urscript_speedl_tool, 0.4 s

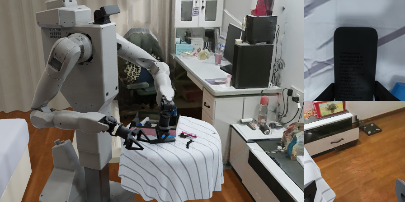R -36 758 1439, 87 36 -34, -36 0 -93, 89. L 49 855 1687, -18 98 -4, -22 0 98, 43. Camera 876, 0 34 94, 100 0 0

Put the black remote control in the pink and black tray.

speedl(in_tool([0.000, 0.000, 0.000, 0.00, 0.00, 0.00]), a=5) # right
rq_move(4) # right
speedl(in_tool([0.035, -0.002, -0.129, 0.02, 0.00, 0.00]), a=5) # left
rq_move(255) # left
